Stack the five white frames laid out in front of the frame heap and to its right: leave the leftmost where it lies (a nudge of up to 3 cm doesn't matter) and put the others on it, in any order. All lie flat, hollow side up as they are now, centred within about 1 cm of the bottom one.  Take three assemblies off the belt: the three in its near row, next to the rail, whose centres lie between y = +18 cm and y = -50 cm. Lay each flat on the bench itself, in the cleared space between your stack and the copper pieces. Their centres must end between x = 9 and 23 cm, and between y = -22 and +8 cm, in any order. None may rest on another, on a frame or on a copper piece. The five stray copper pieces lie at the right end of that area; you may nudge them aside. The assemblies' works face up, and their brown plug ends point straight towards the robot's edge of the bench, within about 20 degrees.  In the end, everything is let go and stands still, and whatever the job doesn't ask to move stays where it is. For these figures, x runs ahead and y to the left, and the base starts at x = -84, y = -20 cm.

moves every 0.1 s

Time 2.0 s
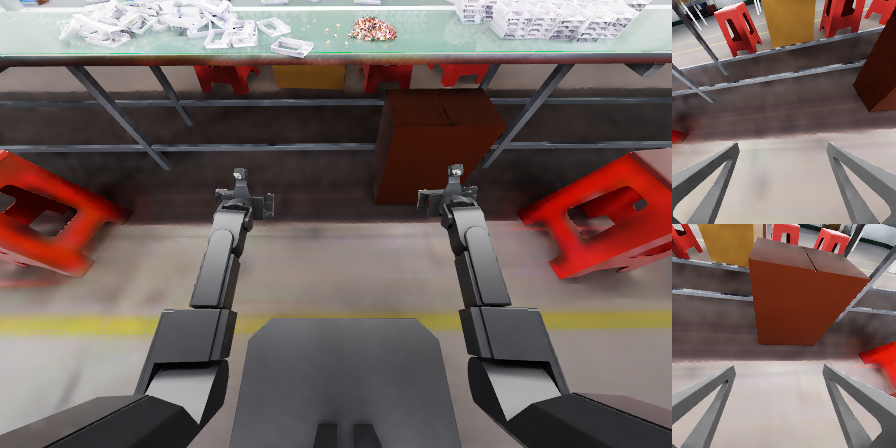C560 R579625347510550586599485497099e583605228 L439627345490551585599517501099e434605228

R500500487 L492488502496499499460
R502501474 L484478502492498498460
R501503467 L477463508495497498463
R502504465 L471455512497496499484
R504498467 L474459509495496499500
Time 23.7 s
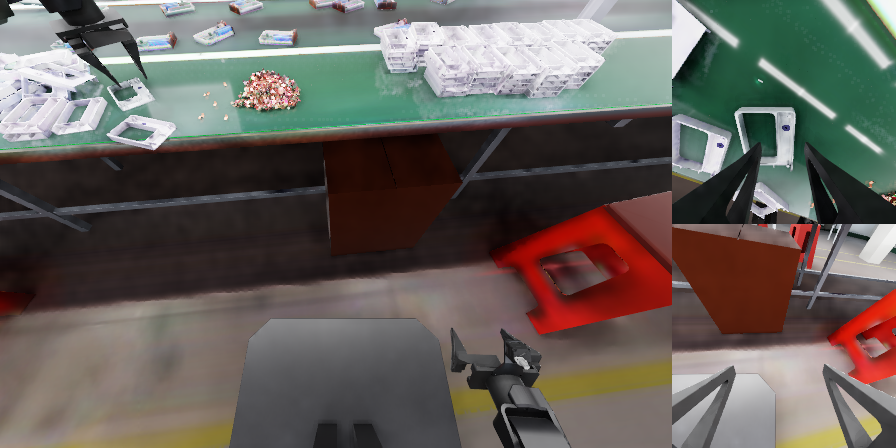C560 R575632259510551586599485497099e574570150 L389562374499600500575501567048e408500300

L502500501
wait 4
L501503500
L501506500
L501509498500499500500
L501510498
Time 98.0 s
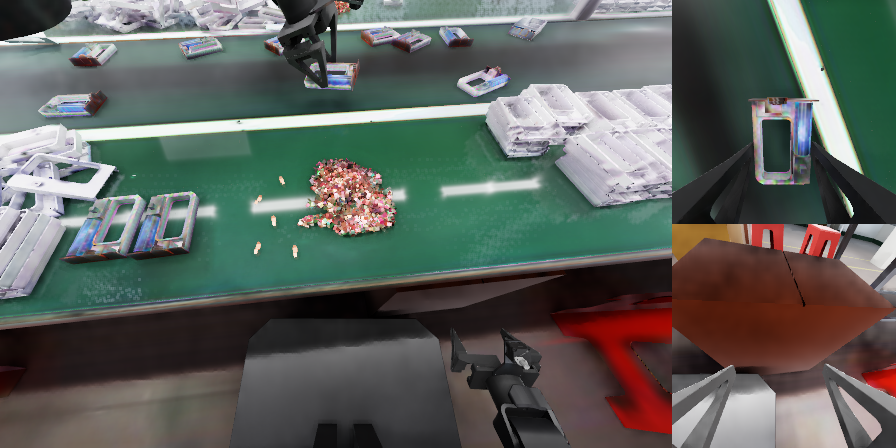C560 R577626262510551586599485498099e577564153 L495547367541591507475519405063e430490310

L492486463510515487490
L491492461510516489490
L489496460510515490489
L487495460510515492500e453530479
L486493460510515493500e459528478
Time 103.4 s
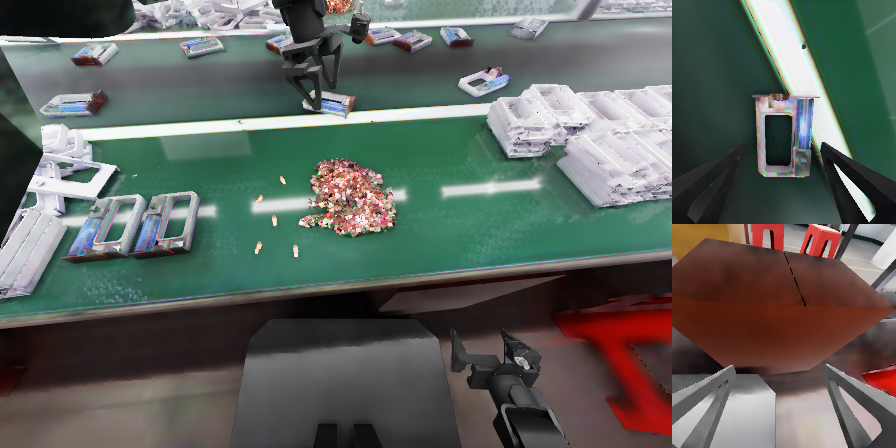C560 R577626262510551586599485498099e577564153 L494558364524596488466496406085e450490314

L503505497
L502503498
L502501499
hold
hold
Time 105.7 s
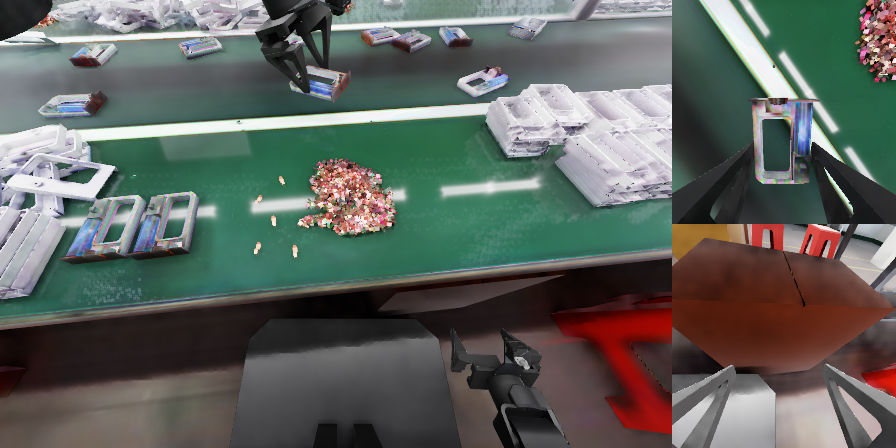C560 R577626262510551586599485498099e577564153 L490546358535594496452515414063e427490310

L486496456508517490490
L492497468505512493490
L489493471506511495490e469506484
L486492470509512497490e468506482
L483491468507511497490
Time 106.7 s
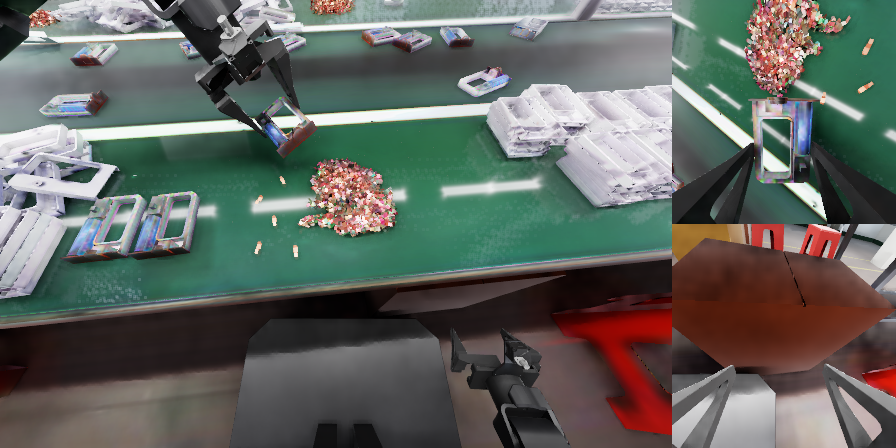C560 R577626262510551586599485498099e577564153 L477546326543590495423534447063e397505296

L480496468504512507490
L481498466501513508490
L478501466501514511490
L482500471501511509490
L482501471499511510490
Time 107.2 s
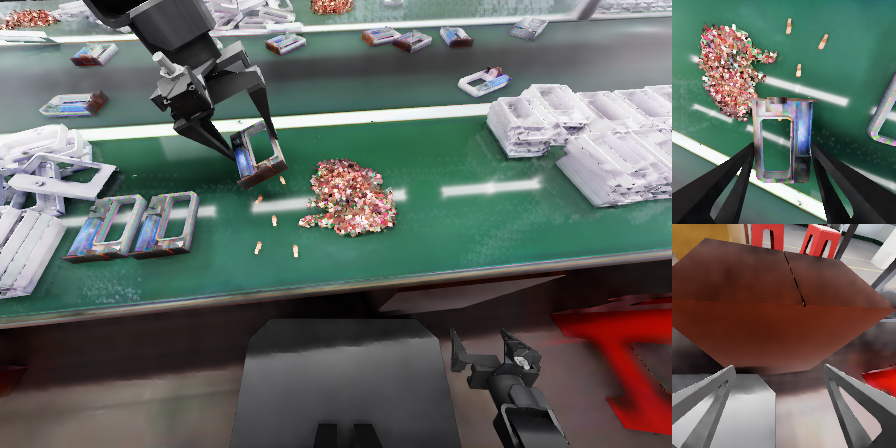C560 R577626262510551586599485498099e577564153 L470547312530595487409524465063e394495290

L479503467497512512490e500467488
L483500475499509509490e500468488
L482503477499509510490
L480507475495509511490
L485505476496509509490
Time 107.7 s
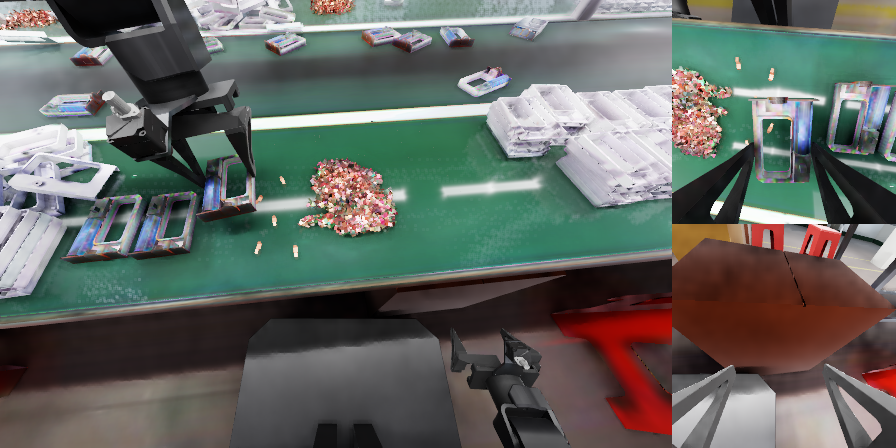C560 R577626262510551586599485498099e577564153 L463550300512597477402507479063e395485288

L490508485499506506490e506478494
L493512490499504504490e506480495
L491512491499502505490
L494510494500503503490
L496507493498503502490e507486499
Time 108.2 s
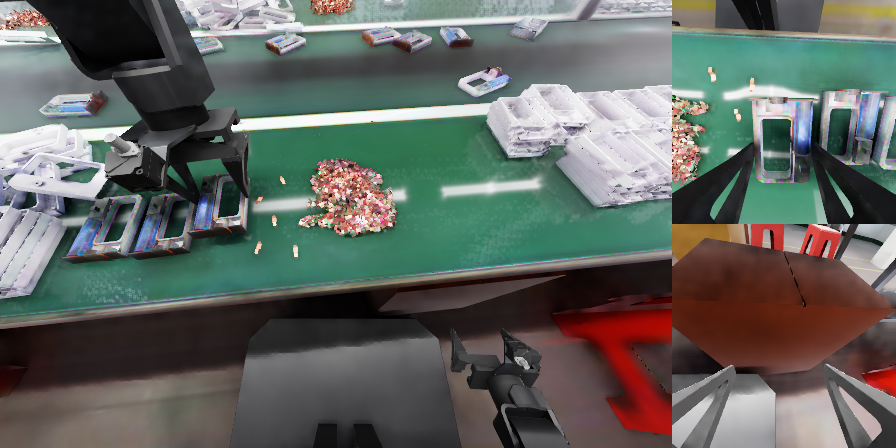C560 R577626262510551586599485498099e577564153 L461555297506596475401503484063e397481287

L496508495e509482498
L495505498501500503490
L498504499
L498506498e508488500
L498507497e509486499
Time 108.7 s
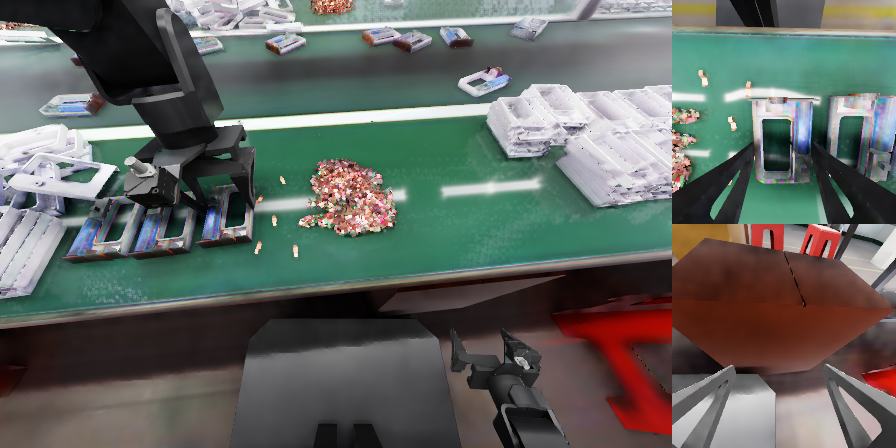C560 R577626262510551586599485498099e577564153 L461558296507596474401503485063e399477288

L494502499500500504490
L496501498
L496501498
L496502498
L496501498
L496501498
L496501498
L496501498
L496495498
L496489498
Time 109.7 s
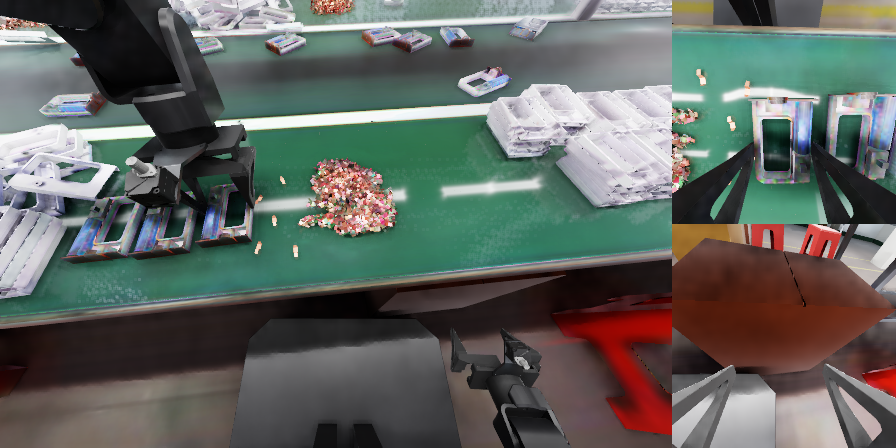C560 R577626262510551586599485498099e577564153 L461558296506596473401502485063e401474287

L495488499
L496489501
L495496500e503487493
L495500499e502490495
L494503498
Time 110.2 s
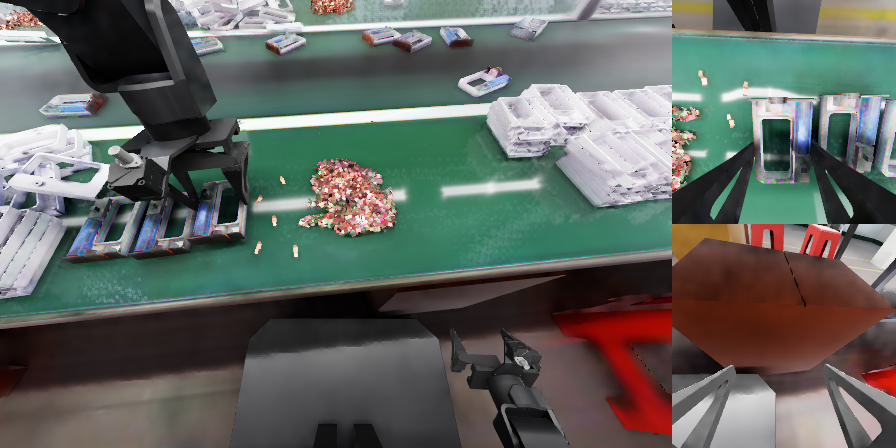C560 R577626262510551586599485498099e577564153 L460556296505596474401501485063e401471286

L497505498
L497507497
L497508497
L497508496
L498505495
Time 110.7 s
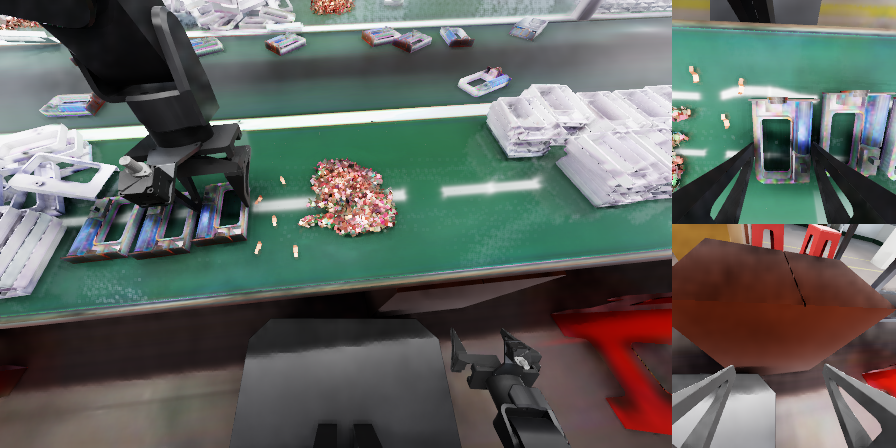C560 R577626262510551586599485498099e577564153 L460558296505597475401501485063e401472286

L498503496
L498502496
L498502496
L498502496
L498502496
L498501497
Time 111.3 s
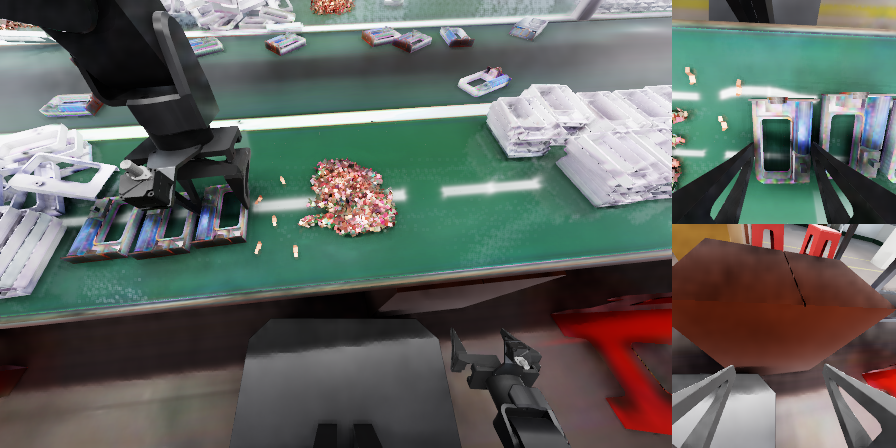C560 R577626262510551586599485498099e577564153 L459559296504597475401500485063e401472287

L499500498
hold
hold
hold
L500500500500500500514
L500500500500500500508
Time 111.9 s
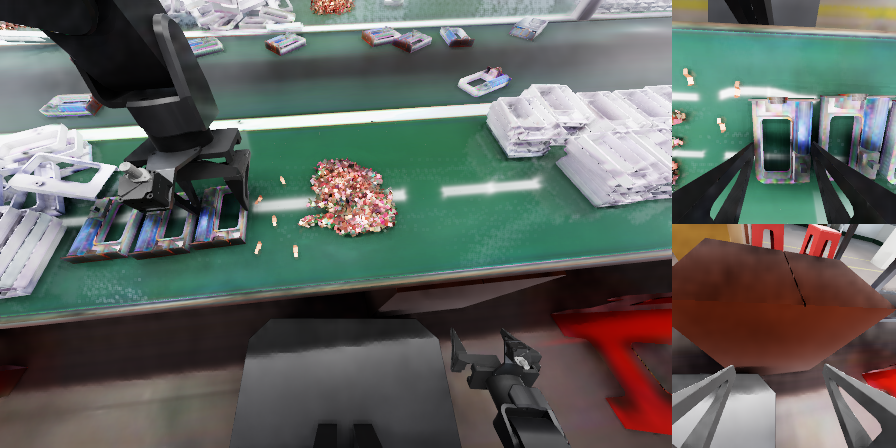C560 R577626262510551586599485498099e577564153 L459559295504597474401500485067e401472287

L500500500500501500506
hold
hold
hold
L500492501
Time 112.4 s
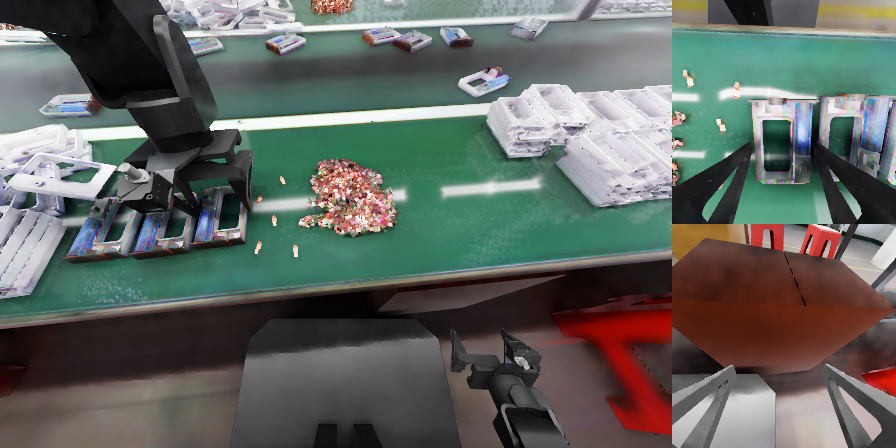C560 R577626262510551586599485498099e577564153 L459559295504596473401500485071e401472286

L500485501
L501475502
L501467504
L501460505503500500500
L502454505503500499500
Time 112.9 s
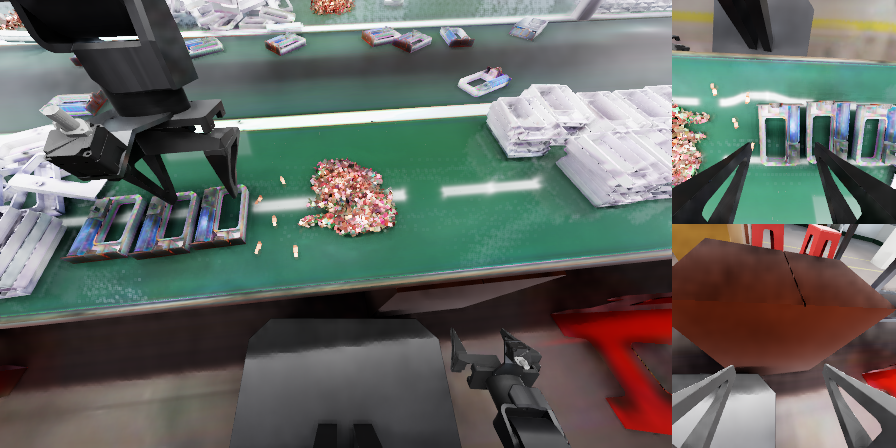C560 R577626262510551586599485498099e577564153 L458547293503595470401498486071e401465281

L503468507504500499500
L503486506504499499500
L503496504
L503497503
L503497504
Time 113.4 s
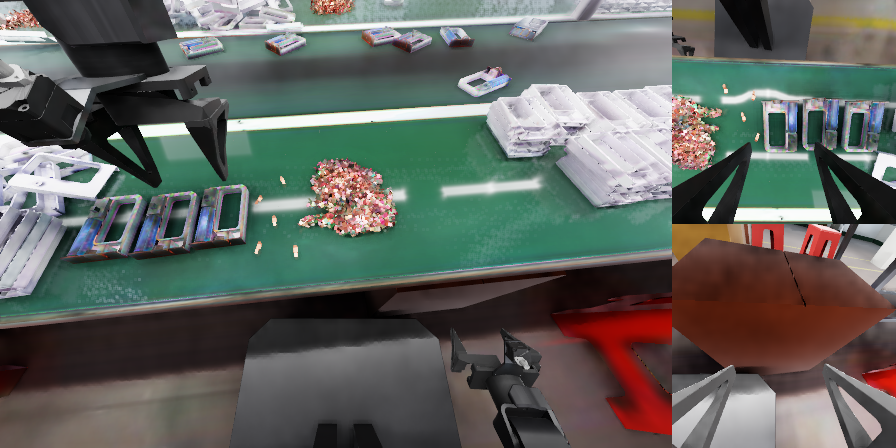C560 R577626262510551586599485498099e577564153 L458541294503596473401499486071e401461277

L503497504
L502498503
hold
hold
hold
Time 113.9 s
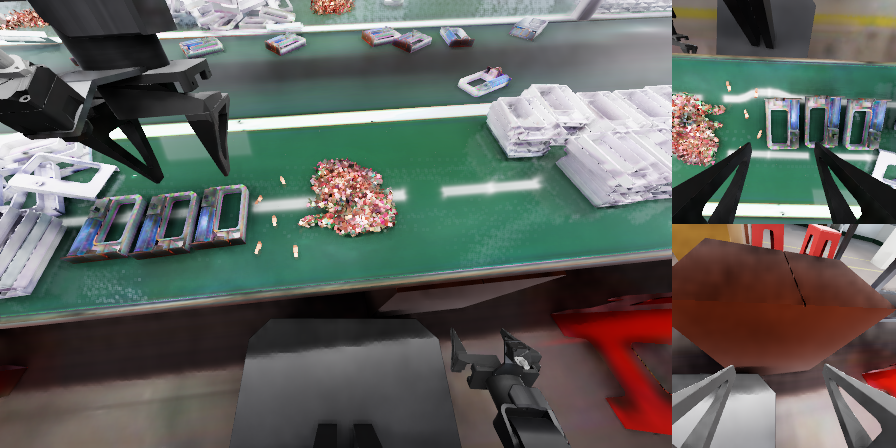C560 R577626262510551586599485498099e577564153 L459541295504596474401500485071e401461277

hold
hold
hold
hold
hold
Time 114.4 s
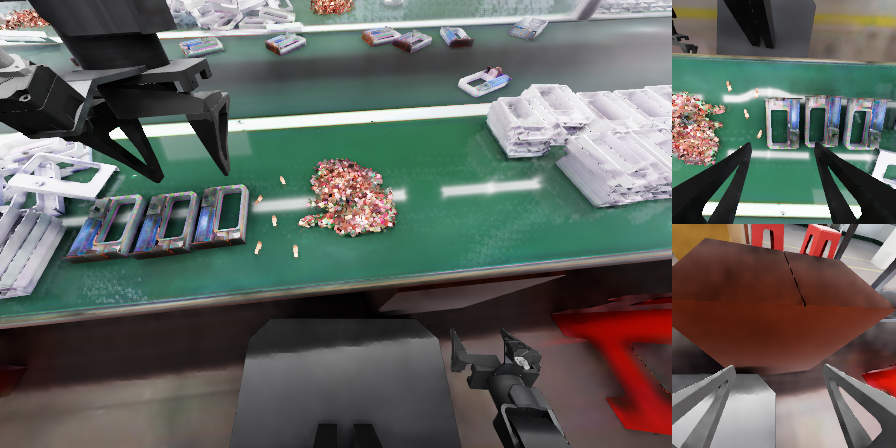C560 R577626262510551586599485498099e577564153 L459540295504596474401500485071e401461277

hold
hold
hold
hold
hold
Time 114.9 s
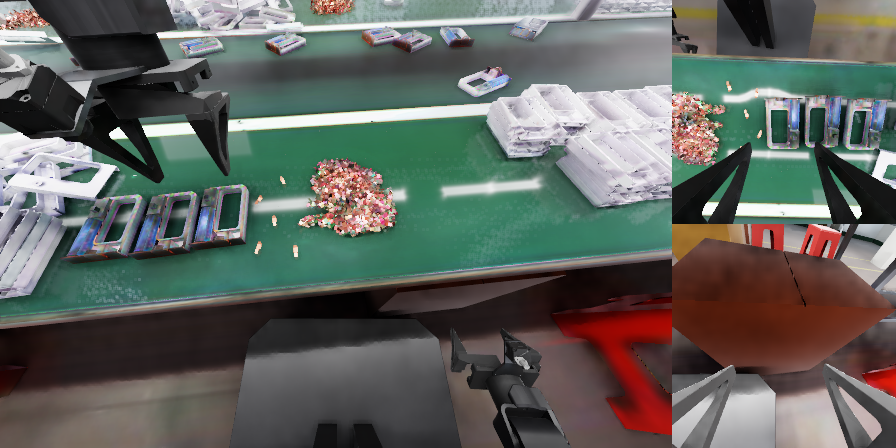C560 R577626262510551586599485498099e577564153 L459541295504596474401500485071e401461277

done
